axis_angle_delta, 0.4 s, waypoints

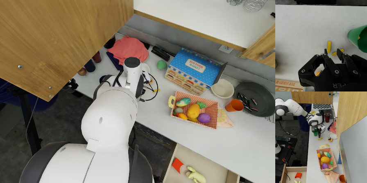R 532 279 257, -1 -2 -100, -21 98 -1, 38. Camera 279 62 1053, 31 24 -92, 61 -79 0

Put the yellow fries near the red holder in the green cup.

position: 0.4 0.1 -5.2; rotation: 0.62 -0.34 -0.71 2.1; gripper: 3.8
